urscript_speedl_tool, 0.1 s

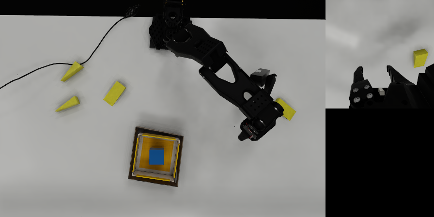R 210 671 -35, 15 97 -17, 78 -1 63, 43. Camera 738, 1 100 2, 100 -1 0

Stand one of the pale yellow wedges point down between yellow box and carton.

speedl(in_tool([-0.004, -0.001, 0.000, 0.00, 0.00, 0.00]), a=5)
rq_move(162)
